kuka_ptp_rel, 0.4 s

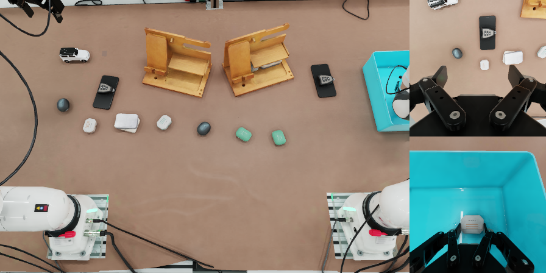R joints 1 19 -26 -144 -42 165 108, 415 -751 17, -2 -34 -94, -100 4 0, 60. L joints 0 -2 -2 -101 3 96 10, 541 508 419, -4 6 -100, -23 -97 -5, 88. Camera -48 26 1045, 32 2 -95, -1 -100 -3

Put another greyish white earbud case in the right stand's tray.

R: PTP_REL {A1 -0.07, A2 0.05, A3 0.10, A4 0.04, A5 -0.50, A6 -0.05, A7 0.15}
R: GRIP(20.0)
